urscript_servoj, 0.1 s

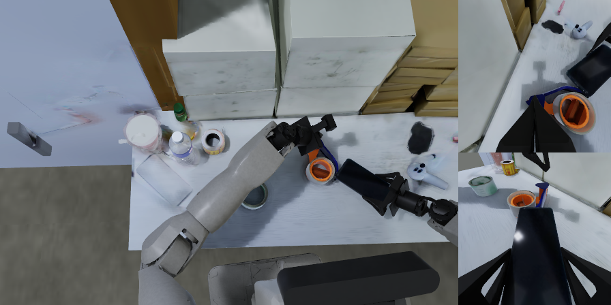R joints 36 -74 15 108 -44 10 14, 357 -329 53, 55 63 -54, 74 -67 -2, 82. L joints 31 17 -56 -87 8 40 37, 530 -182 101, 14 -70 -70, -98 -19 0, 0. Camera 187 141 1253, 27 -3 -96, -13 -99 0
servoj([0.6232, -1.2993, 0.2683, 1.8903, -0.7690, 0.1689, 0.2500]) # right
rq_move(24) # right
servoj([0.5349, 0.2908, -0.9859, -1.5153, 0.1438, 0.6935, 0.6497]) # left
rq_move(255) # left

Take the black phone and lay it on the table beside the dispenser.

servoj([0.6463, -1.2605, 0.2626, 1.8290, -0.7563, 0.2001, 0.2537]) # right
rq_move(140) # right
servoj([0.5304, 0.2877, -0.9921, -1.4953, 0.1399, 0.6861, 0.6467]) # left
